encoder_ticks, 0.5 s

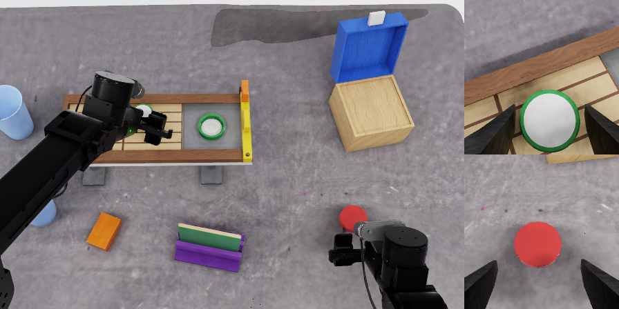R joints 0 31 19 -32 -1 0, 219 -313 76, 71 -1 -71, -1 -100 1, 73. L joints -22 109 85 -27 -1 0, 460 105 130, 59 -26 -77, -41 -91 0, 57. Camera -13 -14 928, 43 -6 -90, -6 -100 4
2045,2406,2268,1687,2037,2043,73,1793,3286,3017,1740,2040,2050,57

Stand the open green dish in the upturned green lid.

2045,2406,2268,1687,2037,2043,74,1778,3278,3049,1699,2042,2051,31
